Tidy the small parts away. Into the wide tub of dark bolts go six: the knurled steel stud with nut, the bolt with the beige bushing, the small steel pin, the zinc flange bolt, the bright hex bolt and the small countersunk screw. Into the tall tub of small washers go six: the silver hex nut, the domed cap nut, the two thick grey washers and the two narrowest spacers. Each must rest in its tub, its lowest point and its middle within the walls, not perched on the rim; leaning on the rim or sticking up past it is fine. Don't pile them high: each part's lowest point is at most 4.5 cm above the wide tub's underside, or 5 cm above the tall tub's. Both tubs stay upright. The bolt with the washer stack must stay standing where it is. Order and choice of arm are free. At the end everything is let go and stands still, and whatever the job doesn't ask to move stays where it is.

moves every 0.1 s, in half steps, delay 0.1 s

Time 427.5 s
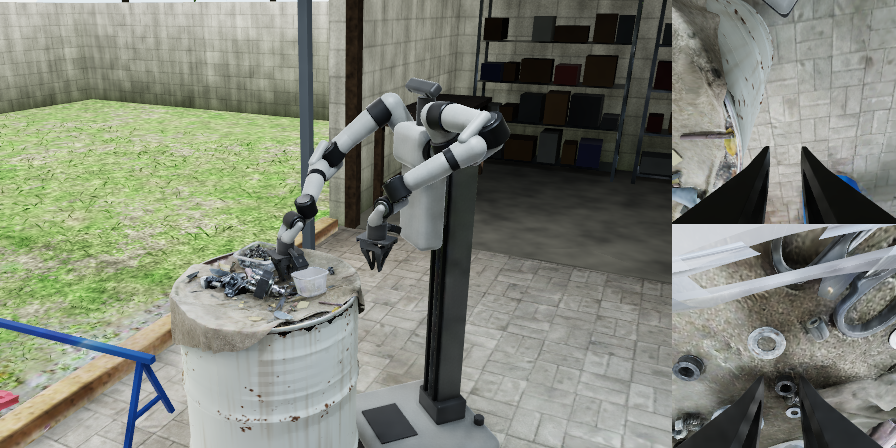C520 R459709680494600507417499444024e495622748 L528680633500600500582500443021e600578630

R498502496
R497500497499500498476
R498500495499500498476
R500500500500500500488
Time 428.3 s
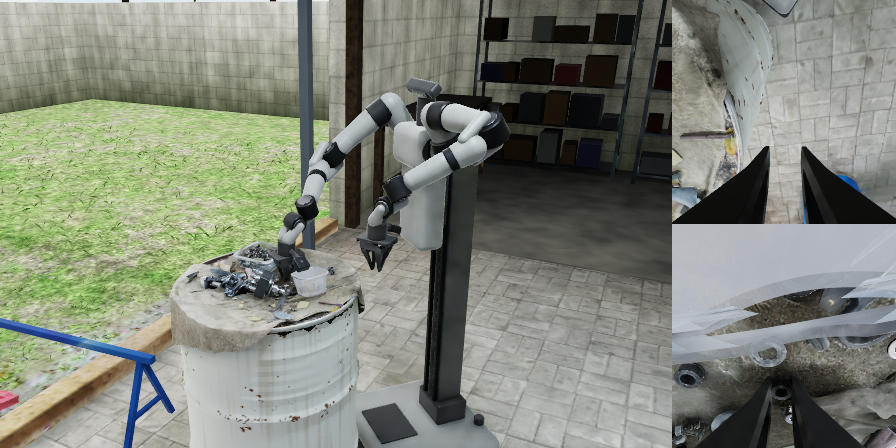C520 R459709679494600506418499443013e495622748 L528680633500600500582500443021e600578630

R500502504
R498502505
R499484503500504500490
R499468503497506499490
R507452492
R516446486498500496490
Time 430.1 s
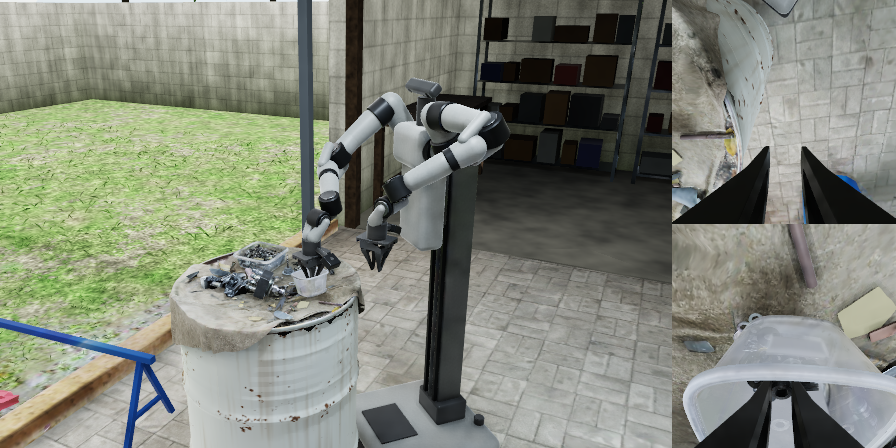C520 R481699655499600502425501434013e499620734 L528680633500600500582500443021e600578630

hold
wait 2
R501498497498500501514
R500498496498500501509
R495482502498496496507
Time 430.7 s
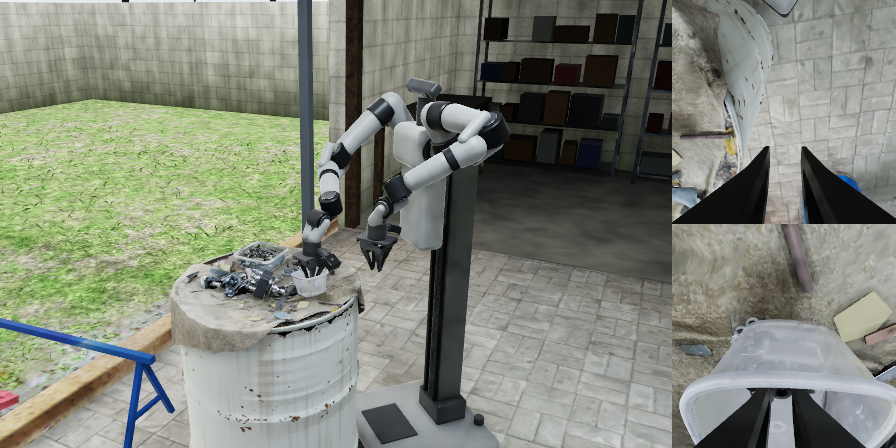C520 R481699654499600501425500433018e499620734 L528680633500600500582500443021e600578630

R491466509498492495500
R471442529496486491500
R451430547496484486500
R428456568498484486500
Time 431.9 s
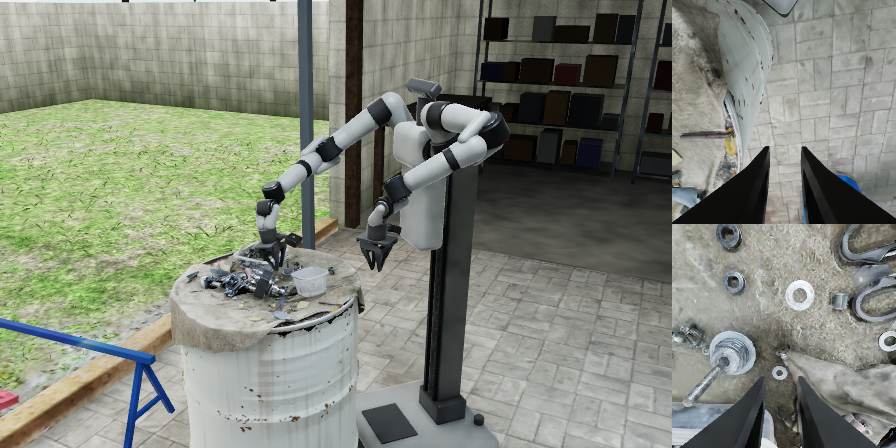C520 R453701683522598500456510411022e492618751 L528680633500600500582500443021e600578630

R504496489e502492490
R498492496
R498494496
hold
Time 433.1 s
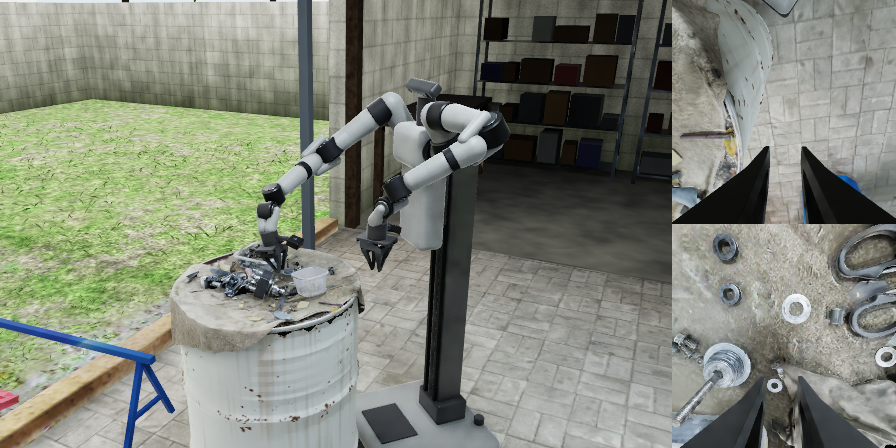C520 R455702682523597500461509408022e493618749 L528680633500600500582500443021e600578630

R503520512494466505500
R499516507500494500500
R499504498
R501500493
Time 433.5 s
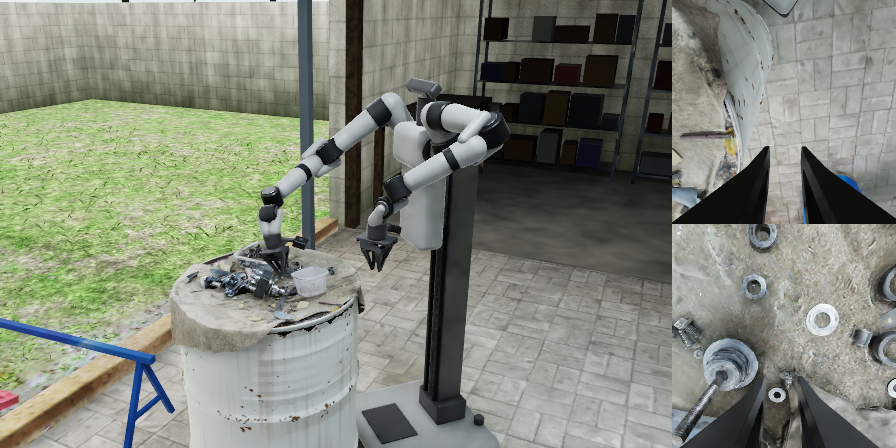C520 R456705684521598501479505402022e493620749 L528680633500600500582500443021e600578630

hold
R500500496
hold
hold
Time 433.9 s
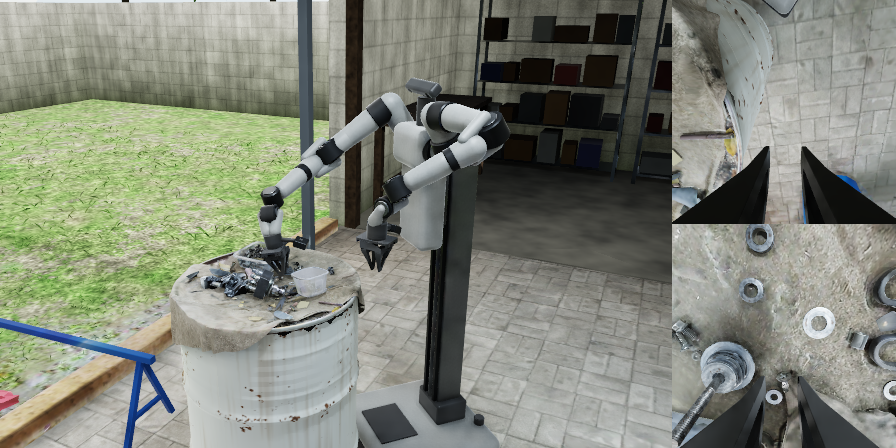C520 R456705683521598501479505402022e493620748 L528680633500600500582500443021e600578630

hold
R501506497
R501512497
R504514498
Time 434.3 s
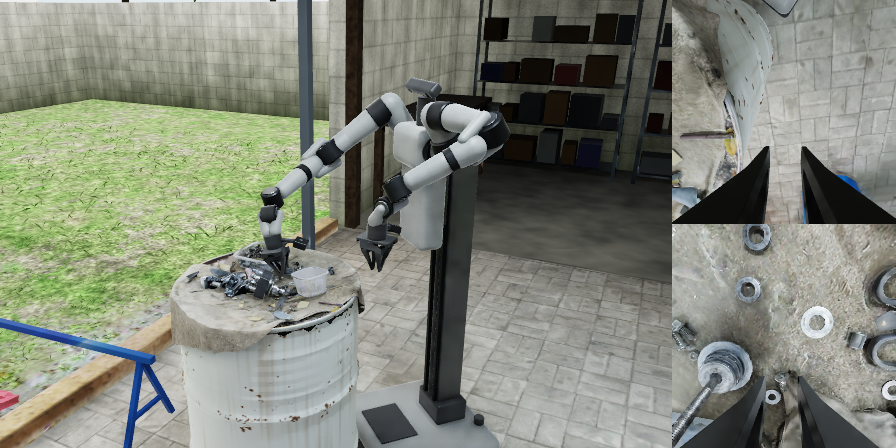C520 R456705683520598500479505402022e493620748 L528680633500600500582500443021e600578630

R504514500
R503512501
R503510501
R501506502
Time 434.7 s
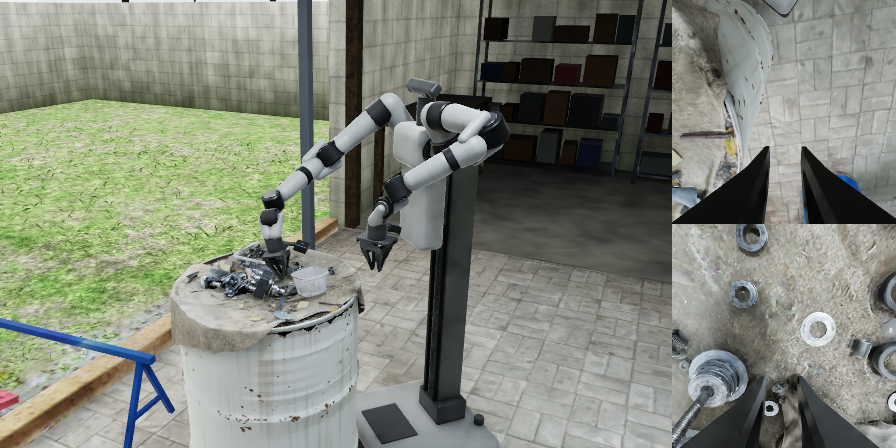C520 R457708683520598501479505402022e494621747 L528680633500600500582500443021e600578630

hold
R498502501500500500478
R500502500500500500478
R501502502500500500491
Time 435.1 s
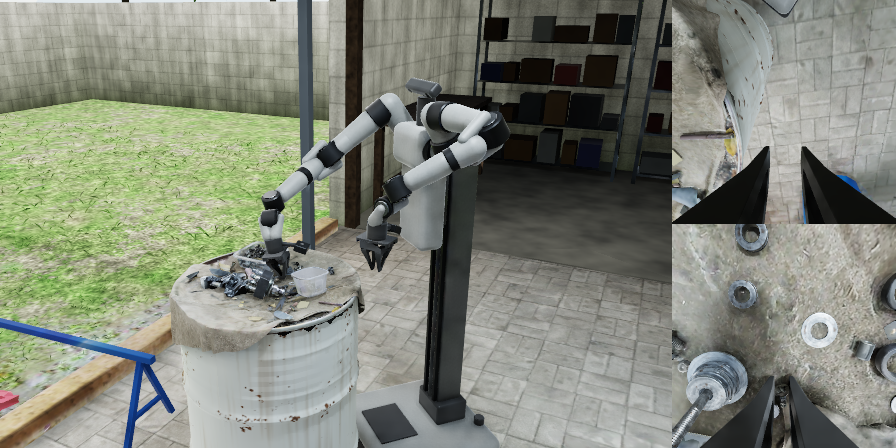C520 R456708683520598501479505402009e494621747 L528680633500600500582500443021e600578630

R500500500500498500491
R499502503500500500491
hold
hold
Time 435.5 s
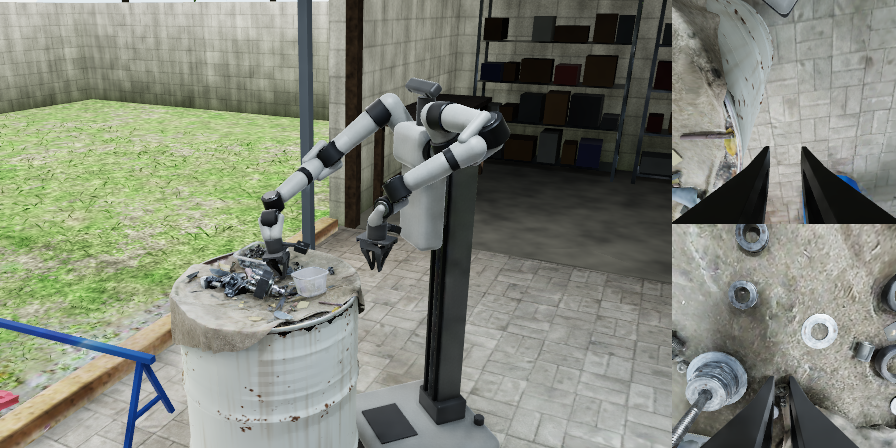C520 R457708683520598500479505402009e494621747 L528680633500600500582500443021e600578630

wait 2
R501496502
R501490502
R502480499
R501478506
R499478507
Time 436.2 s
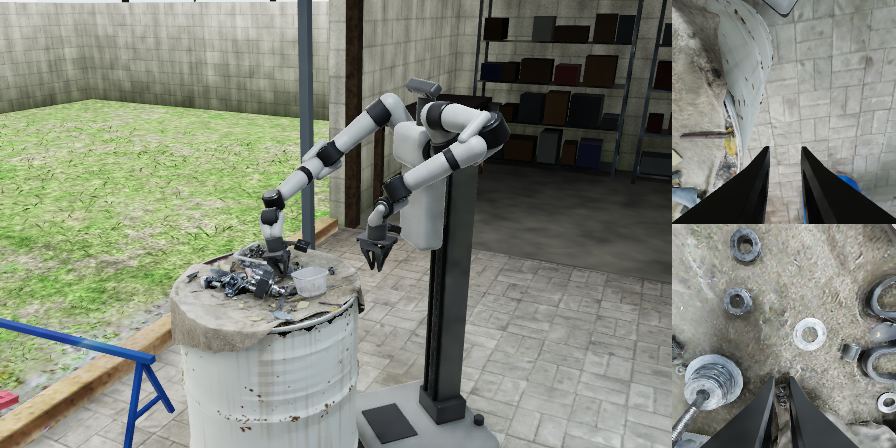C520 R457706681521598498479503402009e493621748 L528680633500600500582500443021e600578630

R498482510
R501492511
R502498510
R502502510
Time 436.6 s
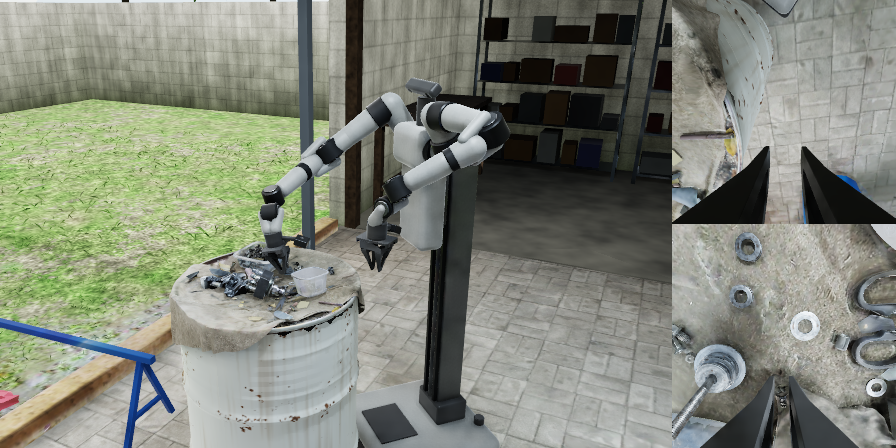C520 R457703681520598498478502402009e493619749 L528680633500600500582500443021e600578630

R502502508
R502502508
R503500507
R502500505
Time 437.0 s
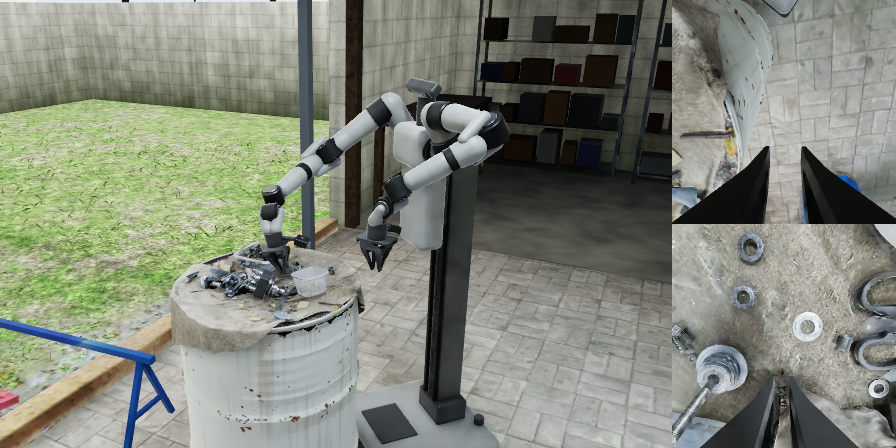C520 R457703681520598499479503402009e493619750 L528680633500600500582500443021e600578630

hold
hold
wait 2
R497486503
R494470505
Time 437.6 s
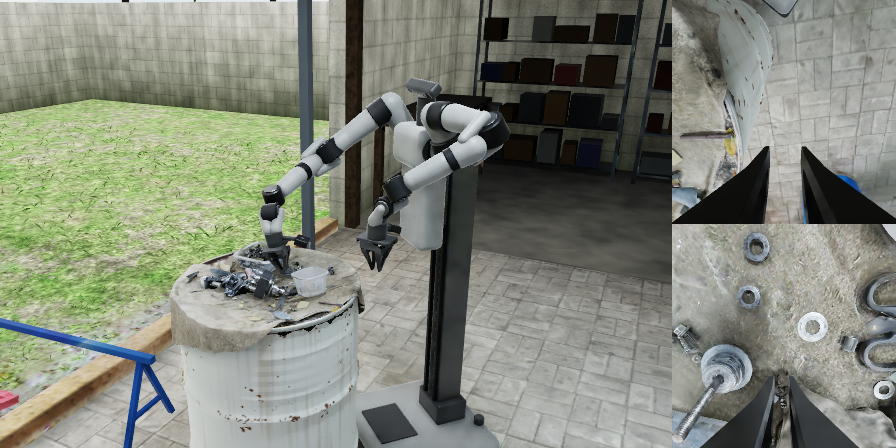C520 R457703682521598500479504402009e493619750 L528680633500600500582500443021e600578630

R482440513499498503491
R477422522500494504491
R471414548500488513491
R472416570499484518491
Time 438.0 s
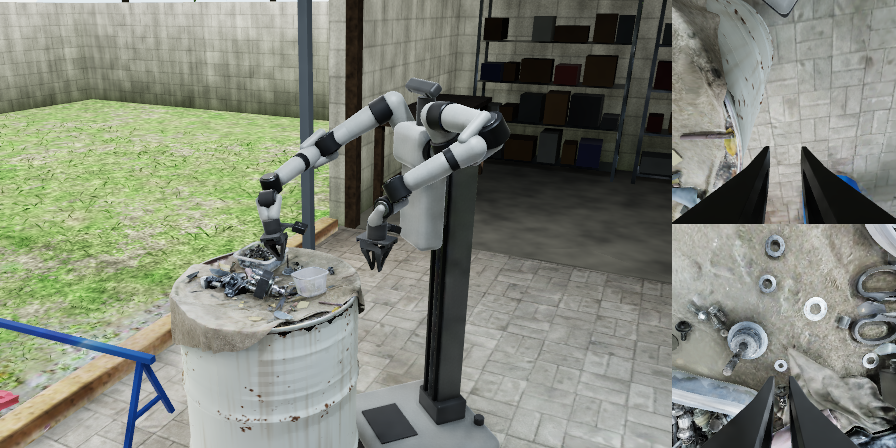C520 R455691686519598500482504402009e492612756 L528680633500600500582500443021e600578630

R472430592499482518491e502426582
R469442604497482517491e510430585
R475470599496484515491
R480494586495488513491
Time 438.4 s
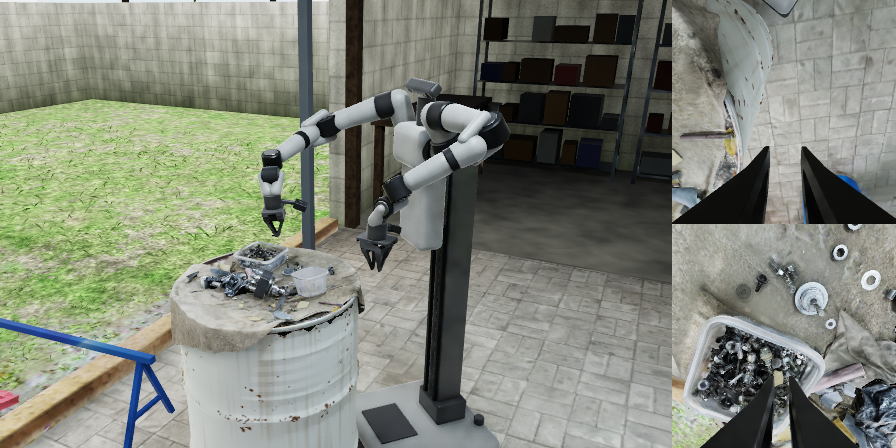C520 R451679701508600503494503400009e492600770 L528680633500600500582500443021e600578630

R488540560497488512491
R493570543498488510491
R502588519497492503491
R506590504
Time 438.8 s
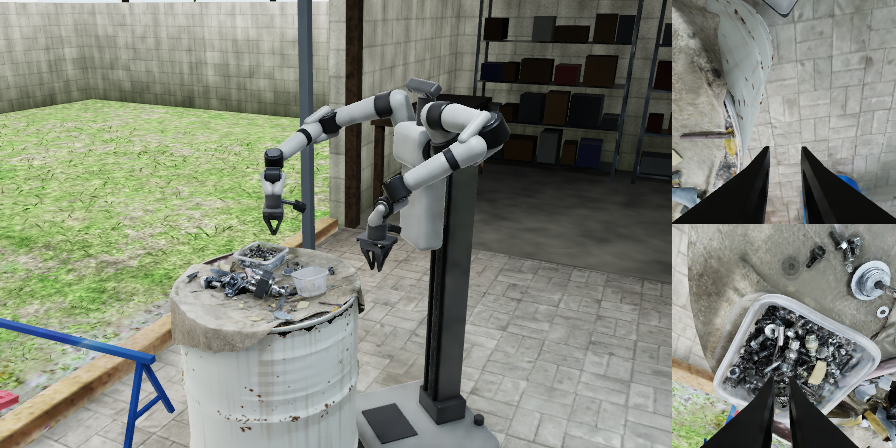C520 R447685716499600501503501400009e494600779 L528680633500600500582500443021e600578630

R503568497
R504546489
R500520487
R499506489
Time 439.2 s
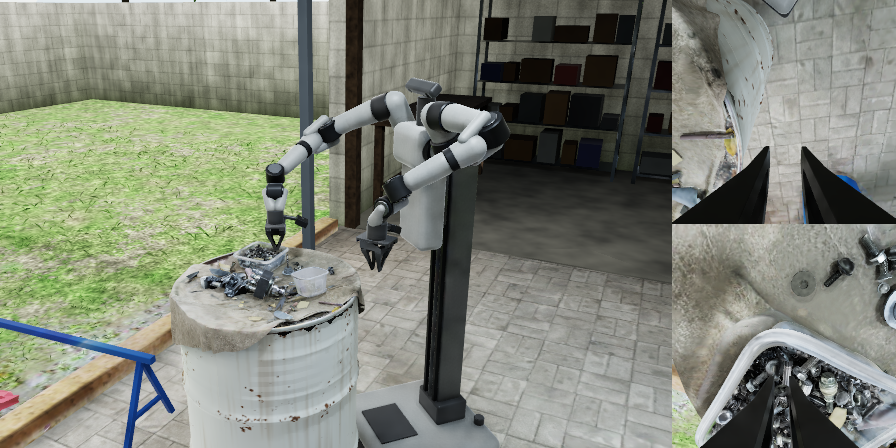C520 R448698717500600501504501400009e493606778 L528680633500600500582500443021e600578630

R498500490
R498500490
R498500490
R498498490
R498498495
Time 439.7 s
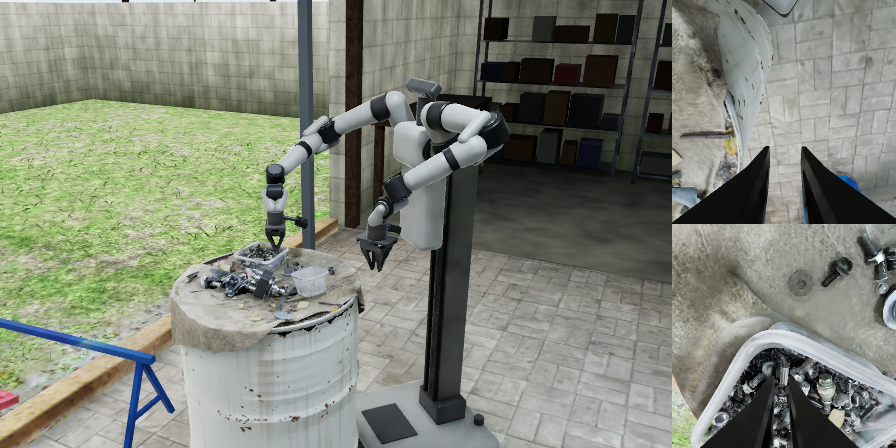C520 R448698716500600501504501400009e493607778 L528680633500600500582500443021e600578630

hold
hold
hold
R499500498500500500514
R499498498500500500508
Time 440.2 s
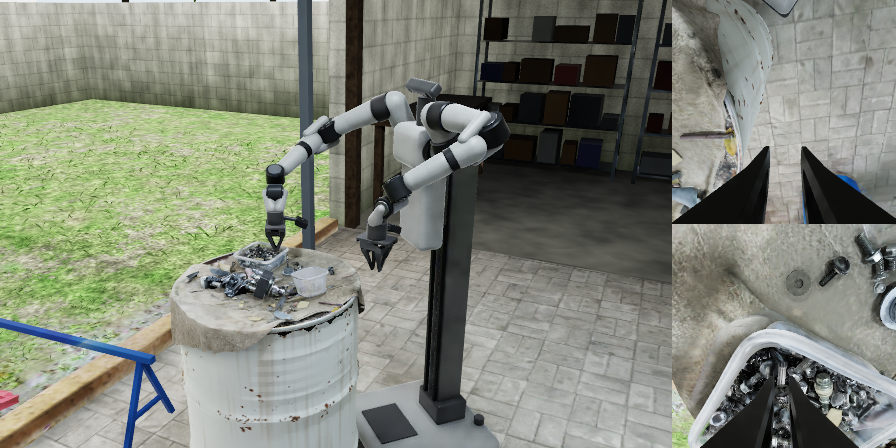C520 R448698716499600500504500400010e493607778 L528680633500600500582500443021e600578630

R499478498500500500505
R499458498
R499422498
R496400506
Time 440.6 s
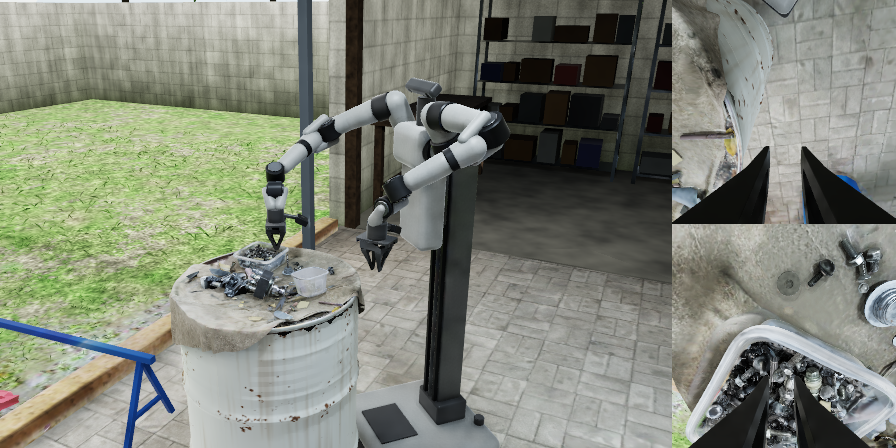C520 R448693714500600499505499400017e493604778 L528680633500600500582500443021e600578630

R493416510
R497440508
R502472505
R503490507
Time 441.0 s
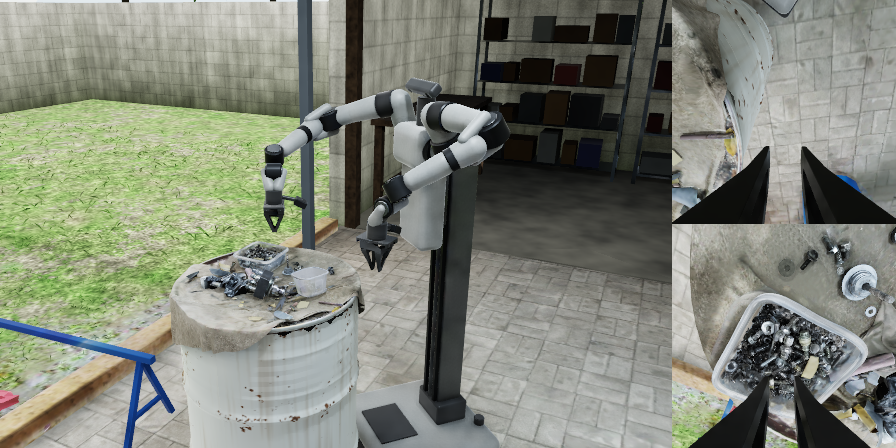C520 R447679714499600499504499400017e494597780 L528680633500600500582500443021e600578630

R503496507
R503498507
R502498505
R502498505
R502498504
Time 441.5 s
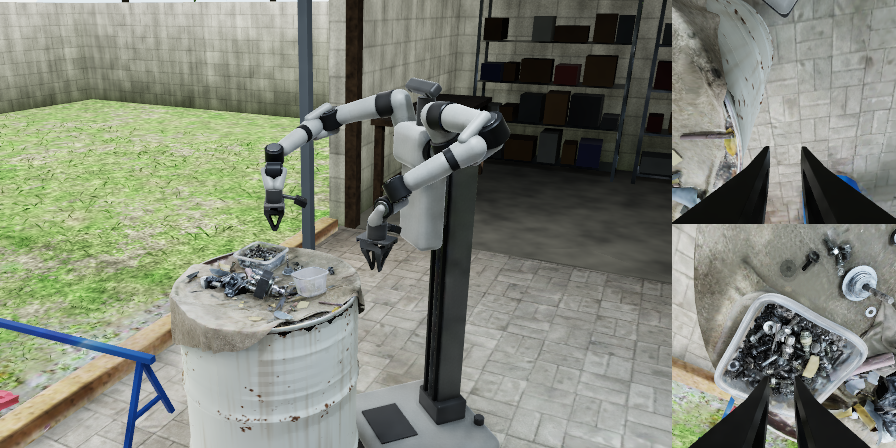C520 R447679715499600500504500400017e494596780 L528680633500600500582500443021e600578630

hold
hold
hold
hold
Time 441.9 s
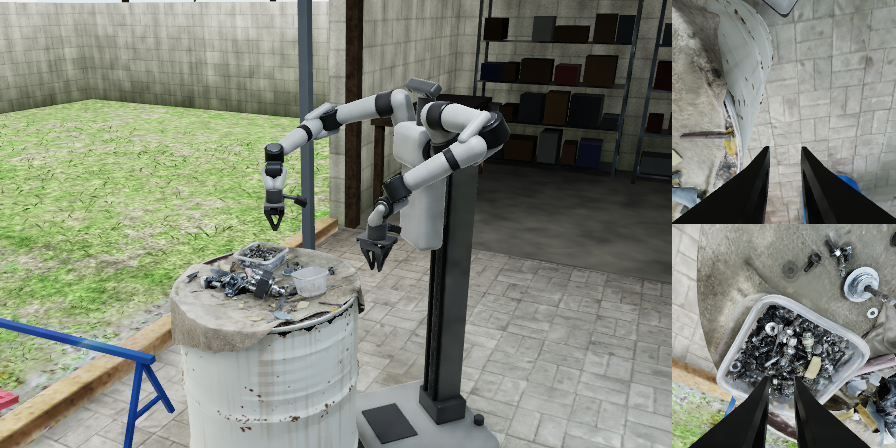C520 R448679715499600500504500400017e494596781 L528680633500600500582500443021e600578630

hold
hold
hold
hold
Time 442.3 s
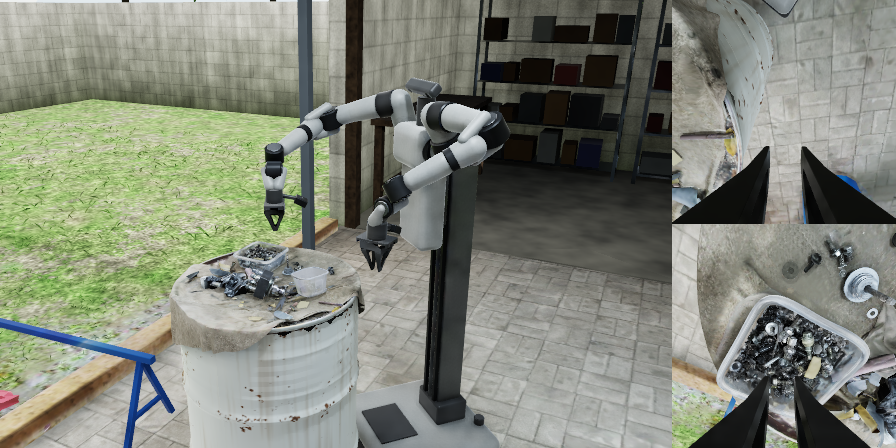C520 R448679715499600500504500400017e494596781 L528680633500600500582500443021e600578630

hold
hold
hold
hold
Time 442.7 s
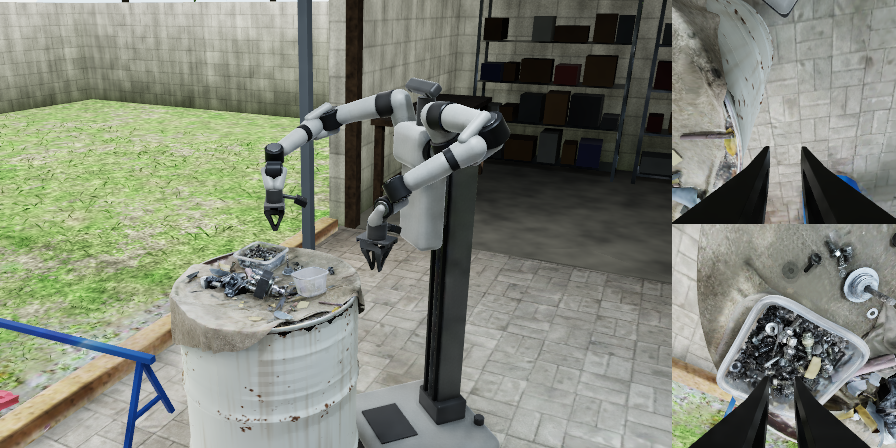C520 R448679715499600500504500400017e494596781 L528680633500600500582500443021e600578630

hold
hold
hold
hold
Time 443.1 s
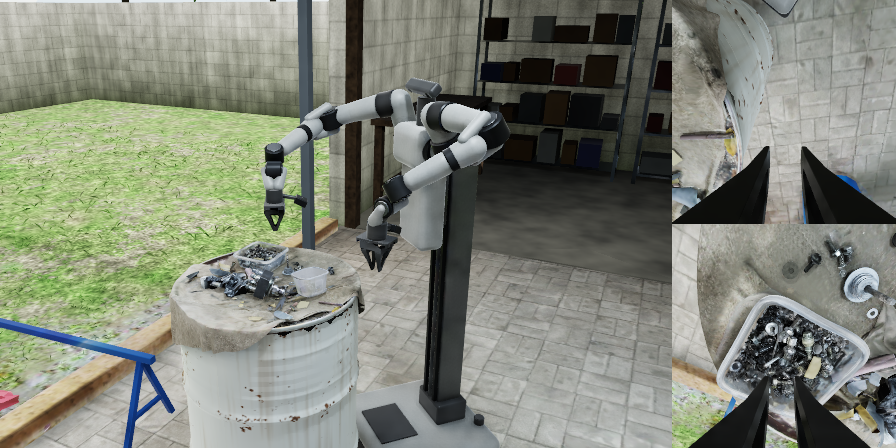C520 R448679715499600500504500400017e494596781 L528680633500600500582500443021e600578630

done
